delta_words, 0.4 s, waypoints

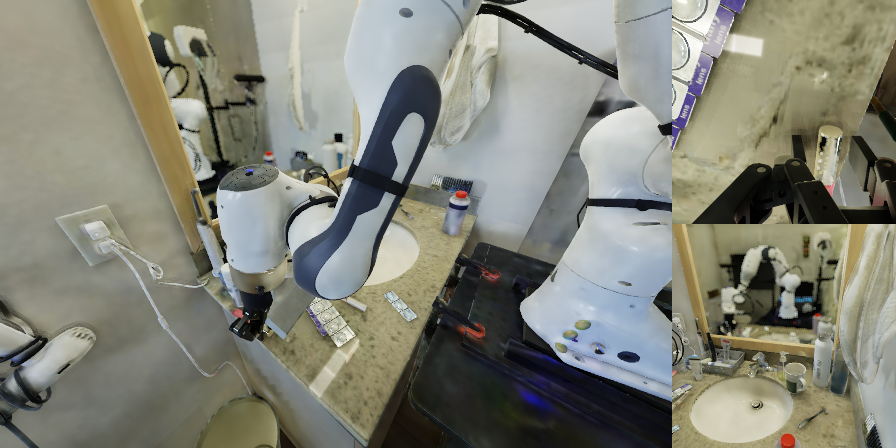R -149 424 295, -13 99 9, -48 2 -88, 38. Camera 440, 0 51 86, 100 0 0

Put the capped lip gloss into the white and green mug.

R left 4 near 2 tipnear 1 tipleft 1 open 1
